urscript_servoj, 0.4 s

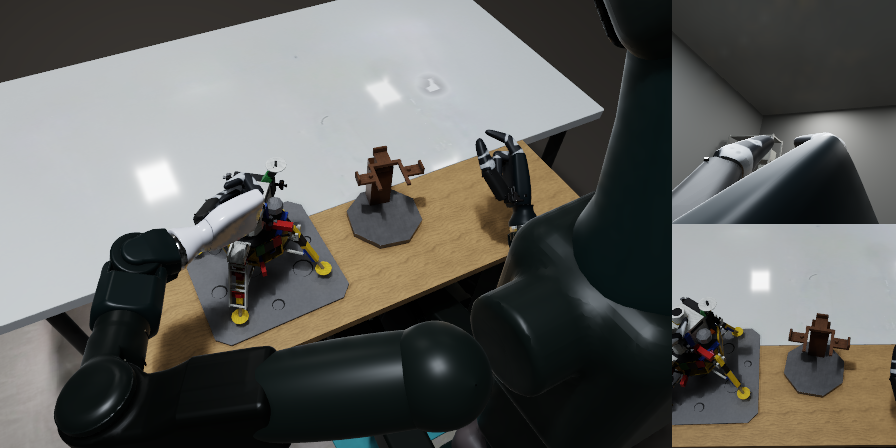R joints -3 -13 25 -12 -21 -10 -51, 387 -171 255, 62 34 70, 36 -92 13, 18, tips -31 63 213, -23 98 206, -28 67 143, -46 80 131, -69 89 130. L joints -43 66 -50 10 123 16 60, 480 238 225, 78 -52 -34, -54 -84 4, 28, tips 7 69 218, 1 117 214, 16 73 153, 34 84 140, 58 94 142. Camera -140 383 901, 56 -28 -78, -45 -89 0
servoj([-0.0549, -0.2218, 0.4425, -0.2107, -0.3583, -0.1792, -0.8923]) # right
rq_move(208) # right
set_thumb([-0.031, 0.063, 0.213]) # right
set_index([-0.023, 0.098, 0.206]) # right
set_middle([-0.028, 0.067, 0.143]) # right
set_ring([-0.046, 0.080, 0.131]) # right
set_little([-0.069, 0.089, 0.130]) # right
servoj([-0.7491, 1.1539, -0.8758, 0.1681, 2.1493, 0.2817, 1.0429]) # left
rq_move(181) # left
set_thumb([0.007, 0.069, 0.218]) # left
set_index([0.001, 0.117, 0.214]) # left
set_middle([0.016, 0.073, 0.153]) # left
set_ring([0.034, 0.084, 0.140]) # left
set_little([0.058, 0.094, 0.142]) # left

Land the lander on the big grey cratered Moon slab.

rq_move(193) # right
set_index([-0.023, 0.097, 0.206]) # right
servoj([-0.7460, 1.1514, -0.8779, 0.1729, 2.1531, 0.2823, 1.0534]) # left
rq_move(255) # left
